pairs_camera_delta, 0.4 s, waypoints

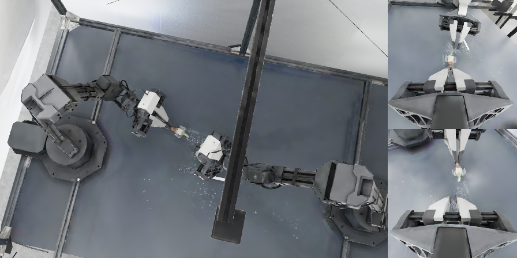R 15 66 1426, -66 -28 70, 52 -84 17, 12. L -83 -11 1420, 75 50 43, -43 86 -27, 5. Camera 1444, 0 -20 -98

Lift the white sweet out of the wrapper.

R: position x=-1 y=-4 z=-7 rotation rx=+0.3 ry=-0.5 rz=+0.5 grip=-1 | L: position x=+0 y=+1 z=+2 rotation rx=-0.6 ry=-0.4 rz=-0.9 grip=-5
